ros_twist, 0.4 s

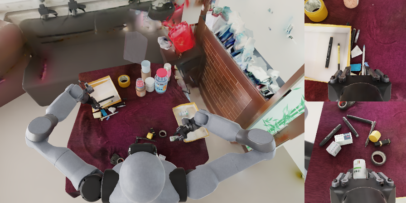R 353 -199 90, -8 50 -86, 99 14 -1, 33. L 603 340 129, 20 -31 -93, -85 -52 -1, 36. Camera -128 -25 1313, 54 -2 -84, -3 -100 0

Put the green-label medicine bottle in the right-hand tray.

right_twist: {linear: {x: 0.126, y: -0.246, z: 0.019}, angular: {x: 0.04, y: -0.01, z: -0.29}}
right_gripper: {position: 0.022}
left_twist: {linear: {x: -0.277, y: -0.096, z: -0.023}, angular: {x: 0.01, y: 0.01, z: -0.64}}
left_gripper: {position: 0.055}
